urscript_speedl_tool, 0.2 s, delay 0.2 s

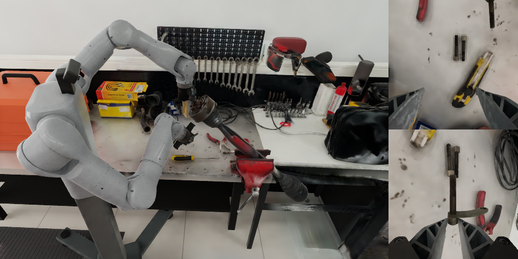R -13 749 932, 39 73 56, 59 -66 46, 12. L -52 680 1088, 0 100 0, -76 0 -65, 63. Camera 808, 0 59 81, 100 0 0

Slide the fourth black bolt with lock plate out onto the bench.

speedl(in_tool([0.020, -0.015, 0.044, 0.24, -0.10, -0.12]), a=5) # right
rq_move(255) # right
speedl(in_tool([0.000, 0.000, 0.000, 0.00, 0.00, 0.00]), a=5) # left
rq_move(58) # left
